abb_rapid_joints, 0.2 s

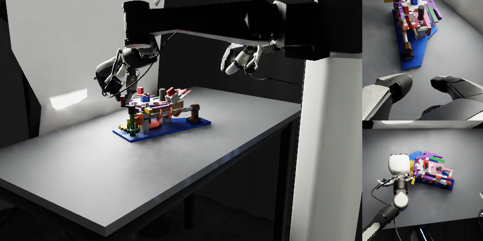R joints -56 -26 29 57 60 -53, 393 -231 187, 36 65 -67, 89 -46 4, 24, tips -12 -97 79, -12 -47 85, -23 -74 14, -41 -74 7, -58 -73 -5. L joints 18 -62 59 74 47 -28, 502 183 132, 7 -34 -94, 98 21 -1, 13, tips 13 -91 76, 14 -51 76, 18 -72 14, 35 -73 4, 53 -71 -3. Camera -527 1046 492, 64 -71 -31, -74 -67 0
T_ROB_R: MoveAbsJ [-56.3,-26.5,28.6,56.6,60.2,-53.2], vmax, fine, tool0;
T_ROB_R: g_MoveTo 24.5;
T_ROB_R: Set_thumb [-12.2,-97.1,79.5];
T_ROB_R: Set_index [-12.3,-46.7,84.5];
T_ROB_R: Set_middle [-23.1,-74.3,14.4];
T_ROB_R: Set_ring [-40.8,-74.2,7.4];
T_ROB_R: Set_little [-58.0,-72.7,-4.9];
T_ROB_L: MoveAbsJ [17.9,-61.9,59.3,73.5,47.0,-28.3], vmax, fine, tool0;
T_ROB_L: g_MoveTo 13.3;
T_ROB_L: Set_thumb [13.2,-90.5,76.1];
T_ROB_L: Set_index [13.6,-50.9,75.6];
T_ROB_L: Set_middle [18.2,-72.4,14.1];
T_ROB_L: Set_ring [35.3,-72.8,4.3];
T_ROB_L: Set_little [52.6,-71.4,-3.1];

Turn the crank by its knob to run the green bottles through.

T_ROB_R: g_MoveTo 30.5;
T_ROB_R: Set_thumb [-12.3,-96.3,79.3];
T_ROB_L: MoveAbsJ [17.1,-64.1,59.8,73.8,48.4,-28.4], vmax, fine, tool0;
T_ROB_L: g_MoveTo 0.0;
T_ROB_L: Set_thumb [13.2,-90.8,76.2];
T_ROB_L: Set_index [13.6,-50.9,75.7];
T_ROB_L: Set_middle [18.3,-72.4,14.1];
T_ROB_L: Set_ring [35.2,-72.8,4.2];
